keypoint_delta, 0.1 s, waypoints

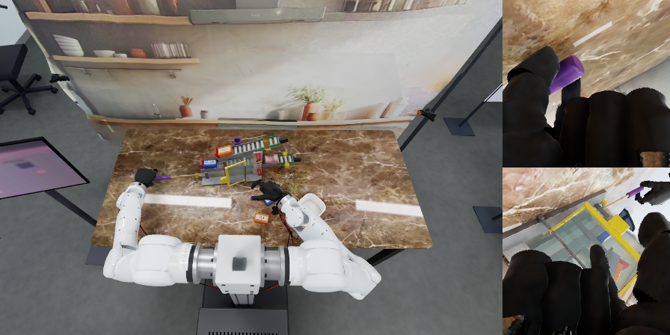R 18 1123 552, -99 15 -3, 0 -20 -98, 45, tips -4 -112 212, 8 -174 198, -24 -127 100, -12 -128 91, 9 -120 81. L -507 1225 685, 8 95 31, -15 -30 94, 18, tips -18 129 201, -11 150 191, -28 125 101, -16 123 93, 2 118 87. Camera 1264, 0 85 53, 100 0 0

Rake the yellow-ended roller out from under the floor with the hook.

R500500501500500504499498495t501500500i500500500 L474503491514503486509493519t499500500i500500500l500500500
